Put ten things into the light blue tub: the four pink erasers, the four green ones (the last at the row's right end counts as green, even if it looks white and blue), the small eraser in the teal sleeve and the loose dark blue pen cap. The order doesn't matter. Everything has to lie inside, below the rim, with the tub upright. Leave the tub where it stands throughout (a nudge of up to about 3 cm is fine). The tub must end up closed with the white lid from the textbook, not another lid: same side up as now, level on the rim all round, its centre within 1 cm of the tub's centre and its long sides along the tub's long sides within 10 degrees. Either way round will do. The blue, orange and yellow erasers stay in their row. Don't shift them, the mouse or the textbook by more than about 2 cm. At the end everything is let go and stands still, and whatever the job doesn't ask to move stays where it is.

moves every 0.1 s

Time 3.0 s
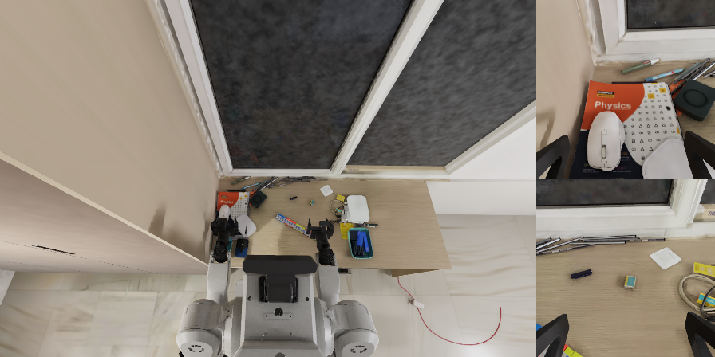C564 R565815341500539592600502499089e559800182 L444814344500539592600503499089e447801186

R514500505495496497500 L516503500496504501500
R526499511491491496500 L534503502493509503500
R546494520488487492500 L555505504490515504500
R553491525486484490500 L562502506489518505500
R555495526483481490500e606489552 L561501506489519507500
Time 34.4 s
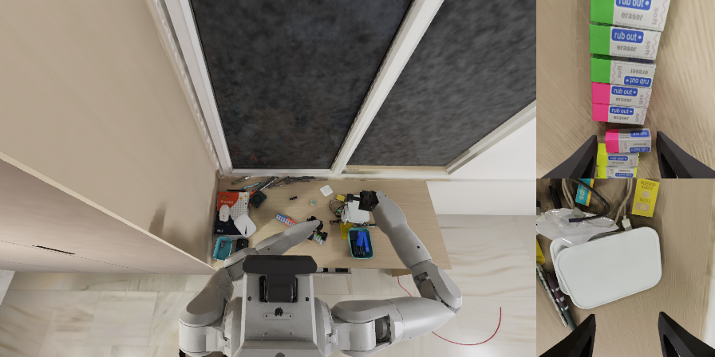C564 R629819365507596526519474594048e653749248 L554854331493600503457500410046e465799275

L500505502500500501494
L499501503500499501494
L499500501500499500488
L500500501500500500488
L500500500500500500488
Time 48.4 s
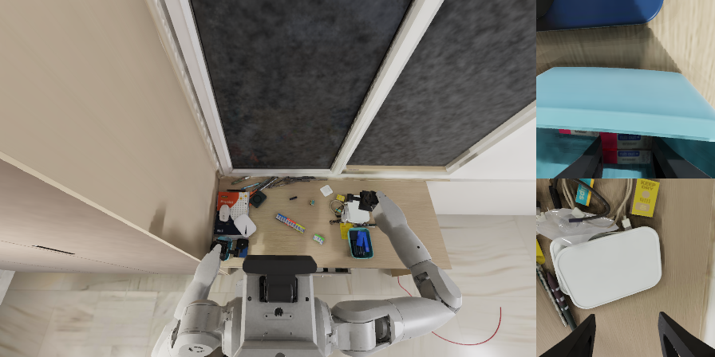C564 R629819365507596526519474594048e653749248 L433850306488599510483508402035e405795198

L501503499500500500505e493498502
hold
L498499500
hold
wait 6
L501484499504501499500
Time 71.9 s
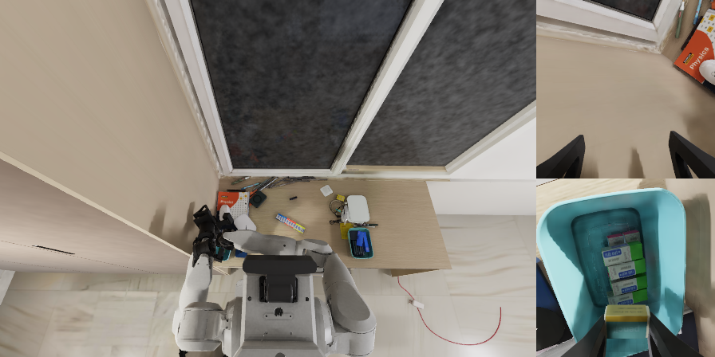C564 R439841313480598504407480531030e556792287 L435751332487555583534581452065e417805224

R494515498
R498513500
R499510499
R499509499
R499505499500500500514
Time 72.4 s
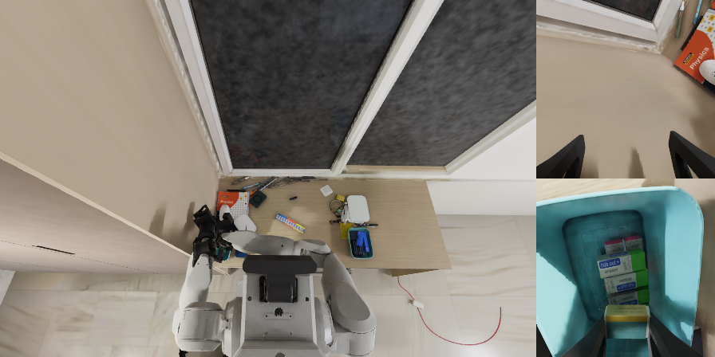C564 R438846314480598504407480530030e554792287 L435751332487555583534581452065e417805224

R499502499500500500507
hold
hold
hold
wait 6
R501485500500502502500
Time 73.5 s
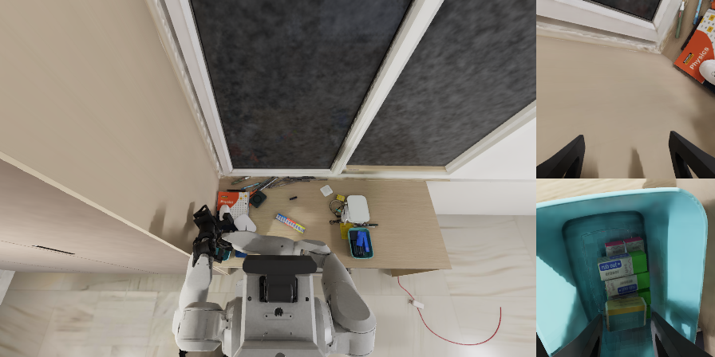C564 R438846314481598504407480530037e554793287 L435751332487555583534581452065e417805224

R503469500500504504500
R515463508499509506500
R530468516498512506500
R550486528497516503500
R562501533496518501500
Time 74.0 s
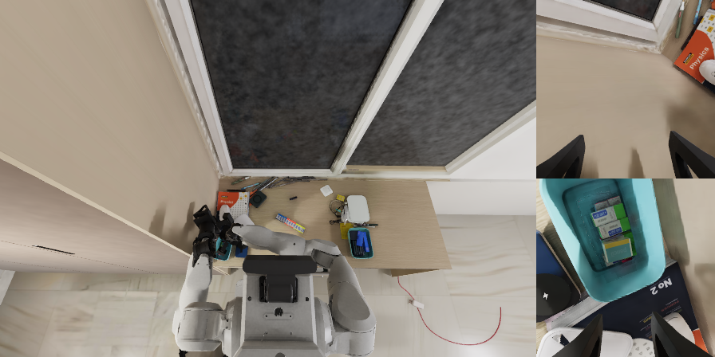C564 R448830322471595508417470548037e567793286 L435751332487555583534581452065e417805224

R566506534496519501500
R565505533496519501500
R562503533496518502500
R560502536496518502500
R559502537496516501500
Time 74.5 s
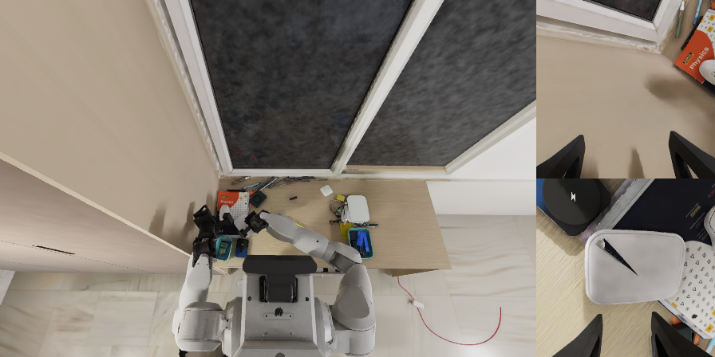C564 R475831338470595511436472571037e586792281 L435751332487555583534581452065e417805224

R559504537496514499500
R558505539496511497500
R557505541497509496500
R556505543497508495500
R555503545497507496500
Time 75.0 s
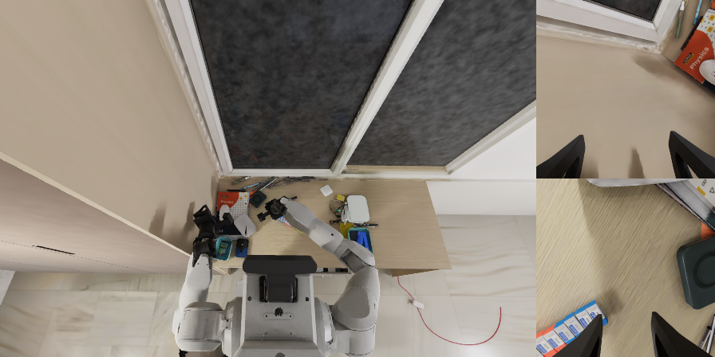C564 R503834356475596510450479584037e598788280 L435751332487555583534581452065e417805224

R555501548497507496500
R555500548497508495500
R554503545497508495500
R550503543497507496500
R539511532496506495500
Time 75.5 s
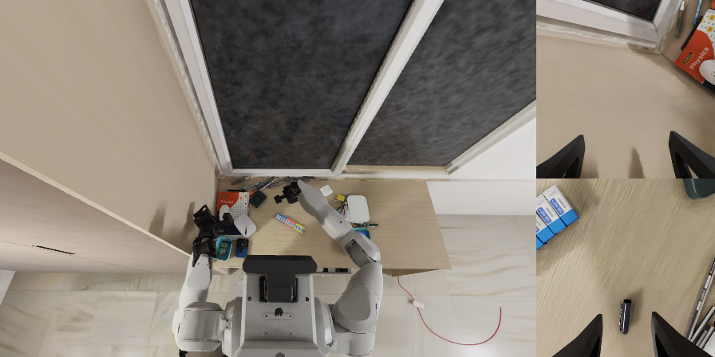C564 R531836380484598507460487591037e602781287 L435751332487555583534581452065e417805224

R528517523496506494500
R515518513497504495500
R503517505498502496500
R499512502499501497500
R500510501498501498500
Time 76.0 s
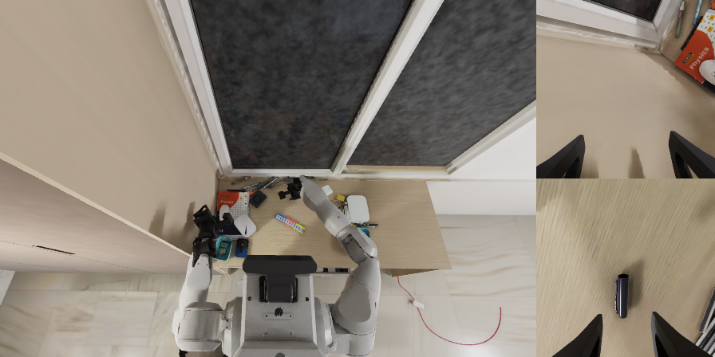C564 R537844385491600504464493593037e599780291 L435751332487555583534581452065e417805224

R501505501
hold
hold
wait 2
R503509501499501497500
R506520503498501494500
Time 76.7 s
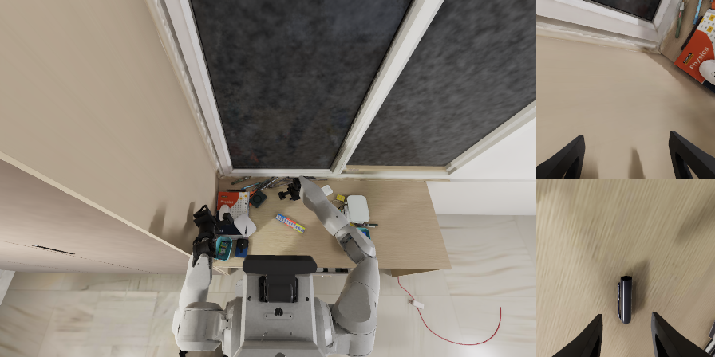C564 R538848385494600502466496594037e597780292 L435751332487555583534581452065e417805224

R505522502498501495500
R500518501498500497500
R500512501499500497500
R500509502
R501504502500501499494
